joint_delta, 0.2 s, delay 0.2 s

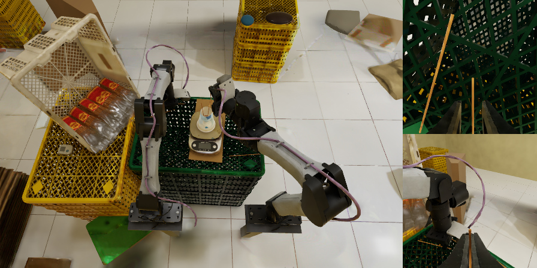R joints 32 78 52 18 -4 -1, 376 18 309, 80 58 -13, 59 -81 1, 2. L joints -3 145 129 -73 0 66, 489 209 32, 0 0 -100, -93 -36 0, 18. Camera -142 39 958, 46 2 -89, 2 -100 -1

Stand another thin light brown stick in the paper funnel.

R532589495600548514499 L497495464535500495501
